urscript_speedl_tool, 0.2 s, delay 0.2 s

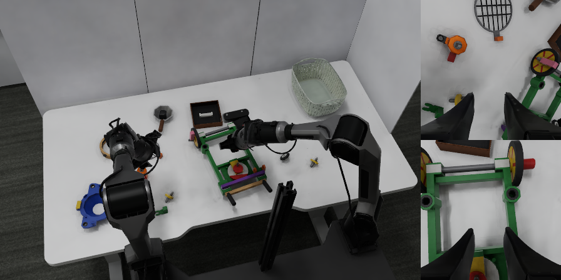R 88 1123 796, -14 87 48, 95 -2 30, 30. L -173 1081 710, 23 92 32, 58 -39 71, 30. Camera 1231, 0 81 58, 100 0 0

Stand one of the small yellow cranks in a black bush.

speedl(in_tool([0.022, 0.101, -0.029, -0.04, -0.01, 0.10]), a=5) # right
rq_move(176) # right
speedl(in_tool([-0.020, -0.006, 0.019, 0.15, -0.08, 0.26]), a=5) # left
rq_move(161) # left
